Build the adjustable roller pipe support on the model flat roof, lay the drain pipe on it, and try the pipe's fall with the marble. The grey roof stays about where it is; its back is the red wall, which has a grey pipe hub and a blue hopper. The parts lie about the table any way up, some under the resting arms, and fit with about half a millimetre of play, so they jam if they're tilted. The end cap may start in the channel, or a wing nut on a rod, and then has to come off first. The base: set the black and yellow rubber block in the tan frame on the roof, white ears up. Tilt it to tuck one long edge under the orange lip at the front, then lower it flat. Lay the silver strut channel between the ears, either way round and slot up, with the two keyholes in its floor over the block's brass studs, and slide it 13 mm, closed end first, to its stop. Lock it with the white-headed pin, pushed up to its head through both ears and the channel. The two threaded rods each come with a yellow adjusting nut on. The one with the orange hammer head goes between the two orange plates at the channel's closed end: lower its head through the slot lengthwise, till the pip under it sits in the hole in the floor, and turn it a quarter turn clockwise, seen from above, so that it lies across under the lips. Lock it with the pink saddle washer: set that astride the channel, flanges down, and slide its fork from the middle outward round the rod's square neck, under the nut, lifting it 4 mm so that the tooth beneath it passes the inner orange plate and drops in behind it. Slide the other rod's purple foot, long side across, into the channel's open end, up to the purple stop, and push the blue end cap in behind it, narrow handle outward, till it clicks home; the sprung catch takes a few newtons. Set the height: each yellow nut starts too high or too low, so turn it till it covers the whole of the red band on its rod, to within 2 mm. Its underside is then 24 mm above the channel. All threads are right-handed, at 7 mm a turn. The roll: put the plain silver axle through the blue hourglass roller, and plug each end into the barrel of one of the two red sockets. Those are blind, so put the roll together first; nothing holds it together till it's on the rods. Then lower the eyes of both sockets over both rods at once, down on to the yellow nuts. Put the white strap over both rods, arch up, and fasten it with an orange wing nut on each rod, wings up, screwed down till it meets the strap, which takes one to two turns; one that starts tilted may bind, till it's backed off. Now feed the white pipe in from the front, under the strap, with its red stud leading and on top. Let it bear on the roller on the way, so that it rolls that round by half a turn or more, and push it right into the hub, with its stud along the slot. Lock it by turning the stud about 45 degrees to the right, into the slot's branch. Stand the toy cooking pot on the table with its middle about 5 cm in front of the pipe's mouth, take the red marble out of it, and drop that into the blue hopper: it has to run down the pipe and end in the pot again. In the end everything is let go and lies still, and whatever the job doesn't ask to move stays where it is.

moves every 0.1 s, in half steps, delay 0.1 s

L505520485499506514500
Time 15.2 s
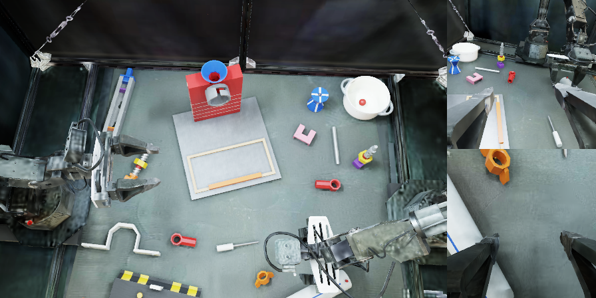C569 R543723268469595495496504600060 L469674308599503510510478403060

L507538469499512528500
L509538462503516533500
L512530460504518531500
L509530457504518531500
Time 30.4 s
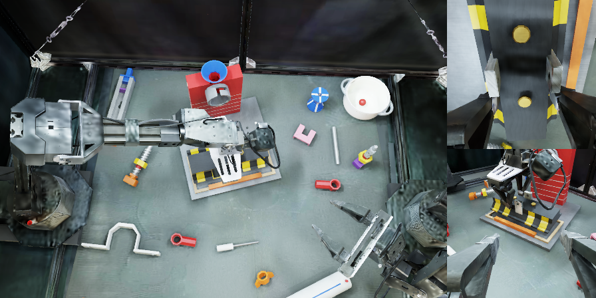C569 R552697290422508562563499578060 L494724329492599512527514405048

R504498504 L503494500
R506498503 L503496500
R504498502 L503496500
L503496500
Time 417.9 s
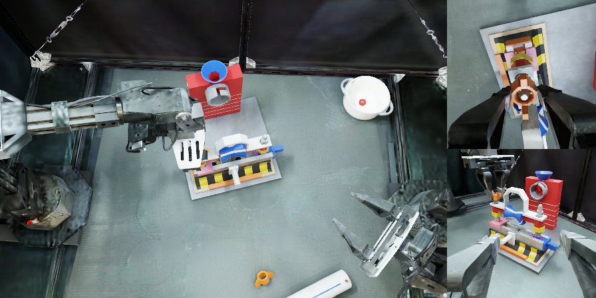C569 R558682290422496563563496578059 L486699322502600500488501599024

hold
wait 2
L500500500501546499490
L500504500503592497490
L501506501503616497490
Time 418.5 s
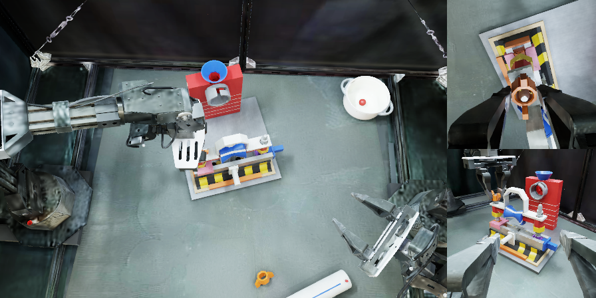C569 R558682290422496563563496578059 L486699322503600499516500599024

L501510501504620499490
L501508501503620497490
L503506500503620497490
L500506500503620500490
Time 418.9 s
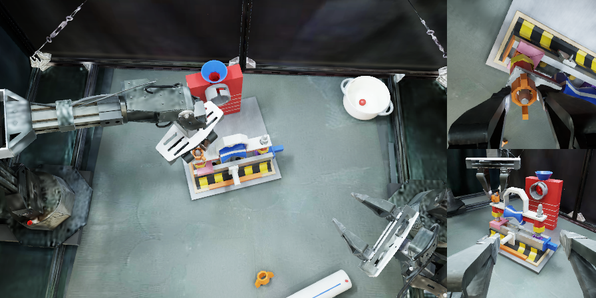C569 R558682290422496563563496578059 L485700322503600499582498557024

L500506500504620502490
L499504499504620502490
L499504499503620500490
L500502500504620499490
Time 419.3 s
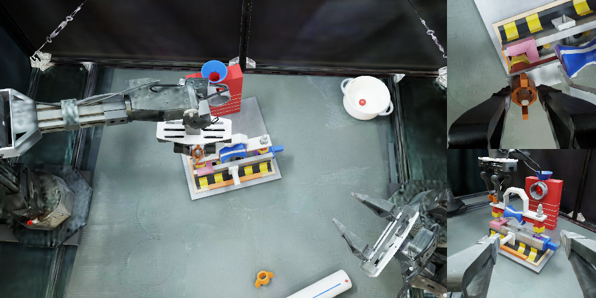C569 R558682290422496563563496578059 L484700322502600498598497481024

L500502500504622499490
L501502499504622499490
L501502499504622499490
L503502497504622499490
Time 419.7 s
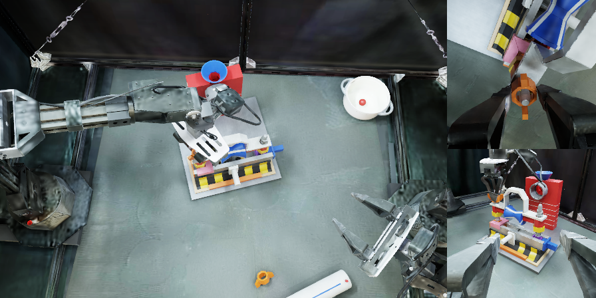C569 R558682290422496563563496578059 L484701323502600498555498416024

L503500500504622499490
L503500500504622499490
L501500499504620499490
L501498499504620499490
